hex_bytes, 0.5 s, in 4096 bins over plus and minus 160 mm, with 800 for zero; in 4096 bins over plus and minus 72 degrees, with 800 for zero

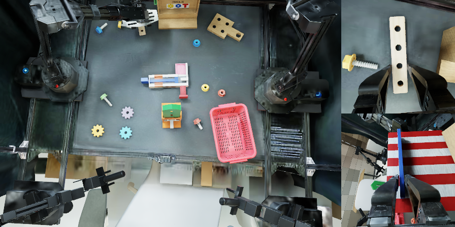R 85 725 580, -84 31 -46, -2 81 58, 8. L -141 1028 608, -10 91 40, 98 2 21, 29. Camera 1048, 0 98 18, 100 0 0

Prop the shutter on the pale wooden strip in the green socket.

800800800800800800FFF7B45D15E18EF6E25D1B8D
